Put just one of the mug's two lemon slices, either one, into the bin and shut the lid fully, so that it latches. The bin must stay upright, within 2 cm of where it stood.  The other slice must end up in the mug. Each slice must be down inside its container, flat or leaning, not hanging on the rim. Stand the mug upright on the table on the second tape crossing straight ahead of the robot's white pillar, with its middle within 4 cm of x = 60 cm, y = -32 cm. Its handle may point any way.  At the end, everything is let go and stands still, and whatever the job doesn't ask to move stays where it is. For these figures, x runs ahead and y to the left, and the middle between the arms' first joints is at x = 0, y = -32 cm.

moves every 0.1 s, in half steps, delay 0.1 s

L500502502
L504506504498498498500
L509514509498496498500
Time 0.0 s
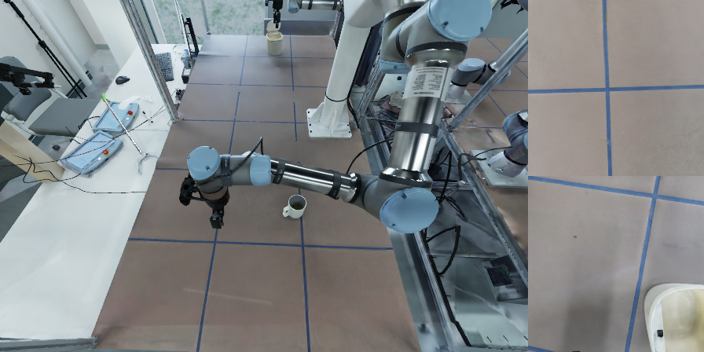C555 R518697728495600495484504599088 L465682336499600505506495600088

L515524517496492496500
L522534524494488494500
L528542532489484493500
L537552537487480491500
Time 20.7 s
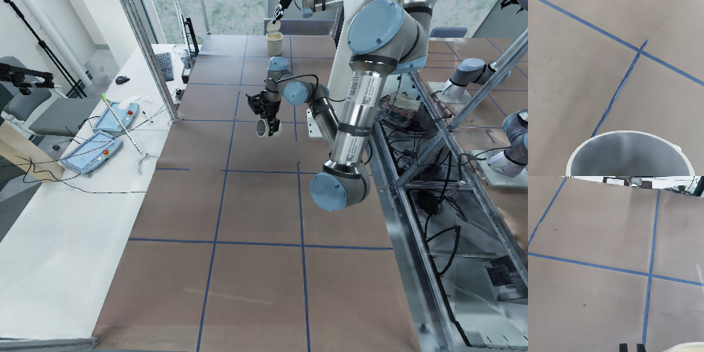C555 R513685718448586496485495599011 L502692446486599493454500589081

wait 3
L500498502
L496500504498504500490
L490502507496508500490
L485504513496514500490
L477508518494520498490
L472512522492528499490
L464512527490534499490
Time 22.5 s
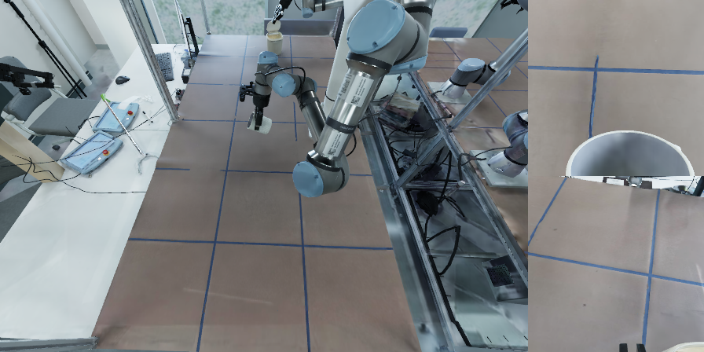C555 R513685718448586496485495599011 L489694458483598487500513599081

L431494575475576492490
L430490579473578492490
L430484583473580490490
L430478585471582490490
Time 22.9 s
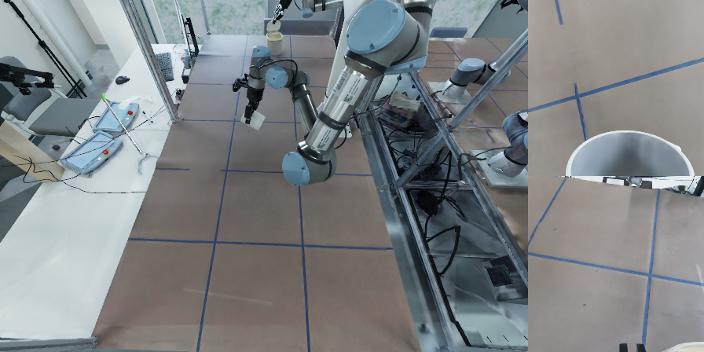C555 R513685718448586496485495599011 L481693467481597483531522592081

L432472587471584488490
L432466589469584486490
L434462591469586484490
L437456593467586484490
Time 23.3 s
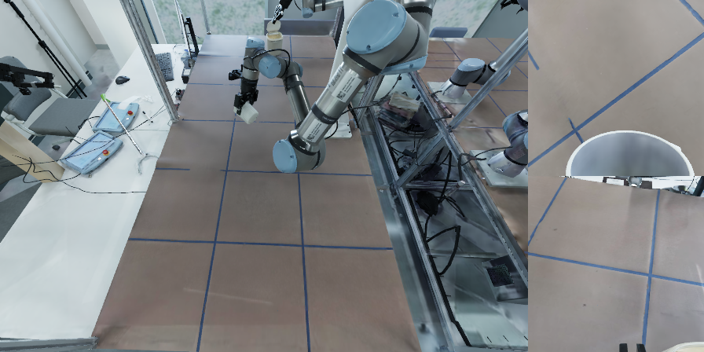C555 R513685718448586496485495599011 L473690477479595478561530573081

L441450595467586482490
L445444594467584482490
L449440592467582482490
L453436592468580480490
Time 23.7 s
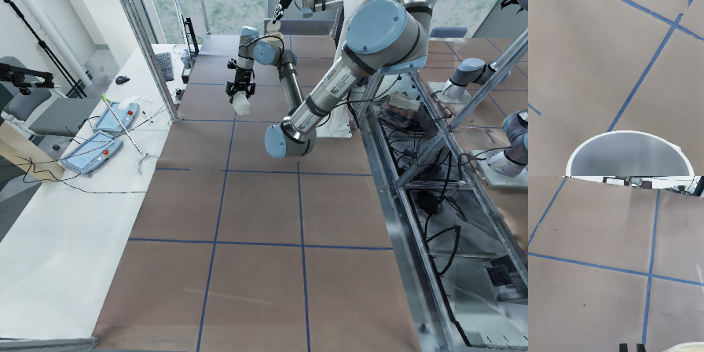C555 R513685718448586496485495599011 L465685488477594474585533542081

L456432589468580480490
L460430587468578480490
L464426583468574480490
L468426579468572480490
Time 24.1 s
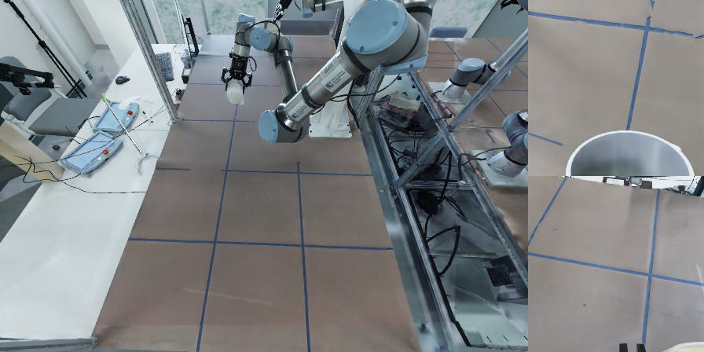C555 R513685718448586496485495599011 L460677499475592469596528507081

L471426574470568480490
L475426570472564480490
L479428566472560480490
L482430559475556482490
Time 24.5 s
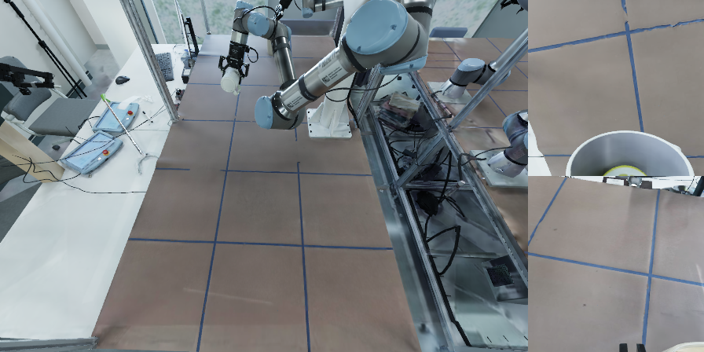C555 R513685718448586496485495599011 L457668508473590466595519476081

L484434555477552482490
L488438549479546484490
L489444543481540485490
L493450537483534487490
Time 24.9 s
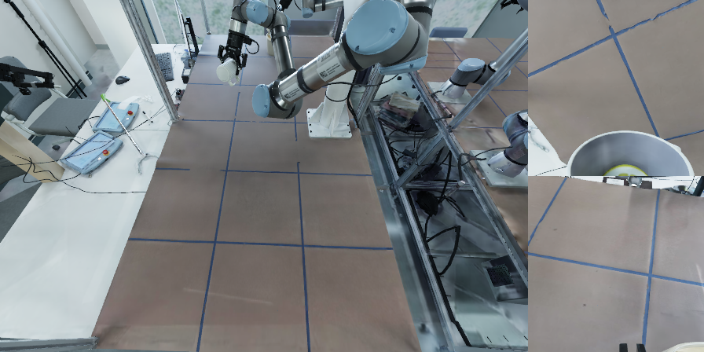C555 R513685718448586496485495599011 L455660515472589463589509454081

L494458531485530489490
L496466524489524493490
L497476516492516495490
L497484510494510496490
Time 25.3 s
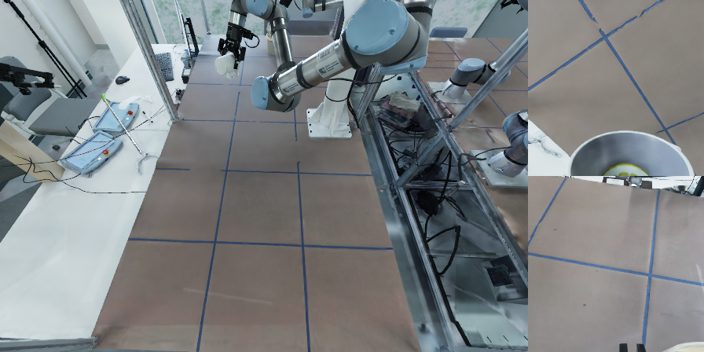C555 R513685718448586496485495599011 L454655519471588462582502443081

L498490506496506498490
L498494504
L500496502
hold
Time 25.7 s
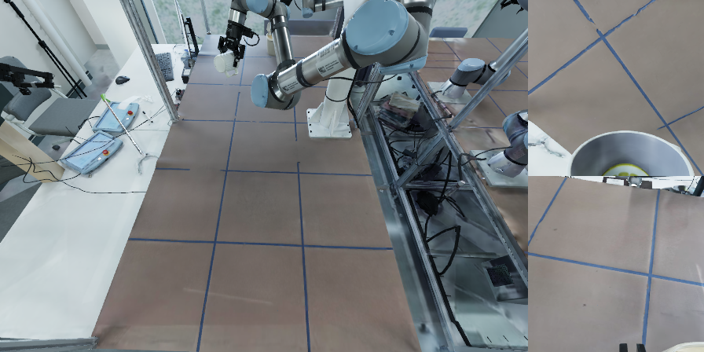C555 R513685718448586496485495599011 L454654520471587461580500440081

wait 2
R492500497
R465502487498498506500
R426506469497494512500
R376508443494492523500
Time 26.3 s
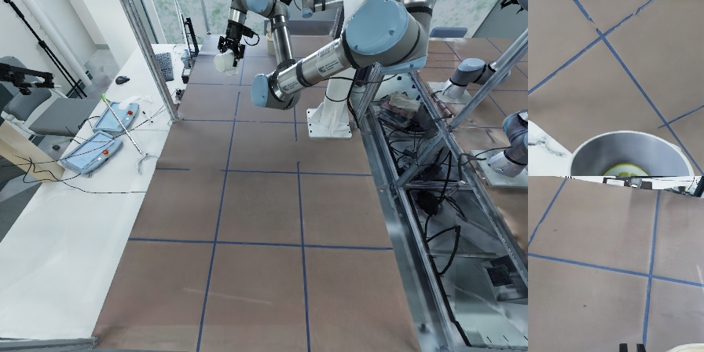C555 R512685717448585496485495599011 L454653520471587461580500440081

R327512406486488531500
R283512361477486540500
R323510379478488532500
R303508332467486537500
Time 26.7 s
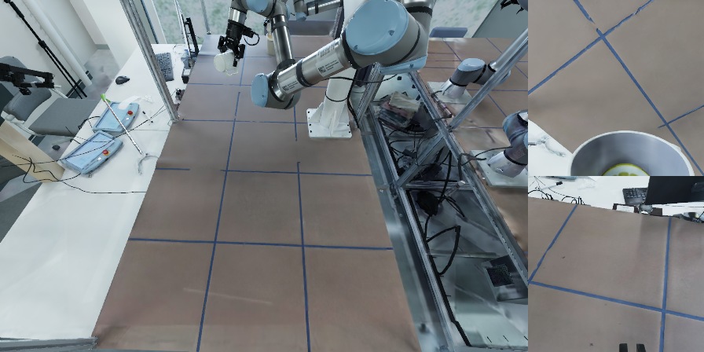C555 R493686708439578490481497598011 L454653520471587461580500440081

R291504279453484540500
R334502310460488533500
R323498250444484536500
R375498305456488525500
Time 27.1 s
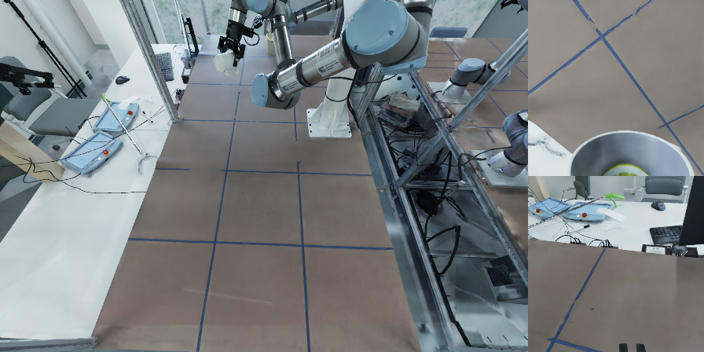C555 R470687687429565475475509596011 L454653520471587461580500440081

R369490239438484527500
R407492296449488520500
R404482222429482519500
R432484282443486514500
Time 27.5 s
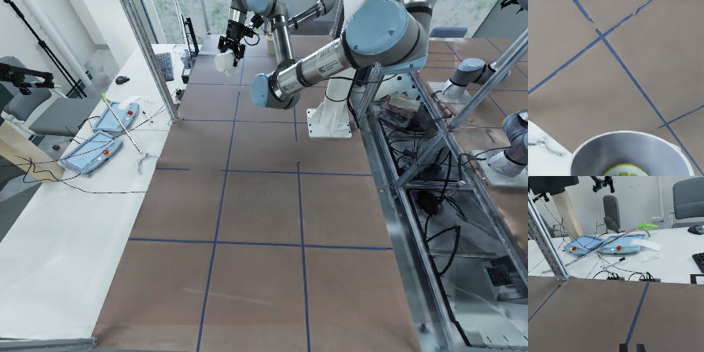C555 R454686660424550458467526591011 L454653520471587461580500440081

R437472212421482512500
R460476274438486506500
R471464209416480504500
R486470276434484501500
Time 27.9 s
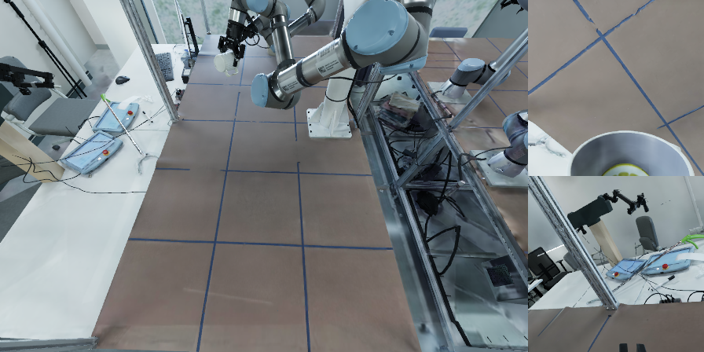C555 R446684629425531442459548578011 L454653520471587461580500440081

R504456219414478496500
R508464285431482495500
R529450239413476488500
R528460301433482489500
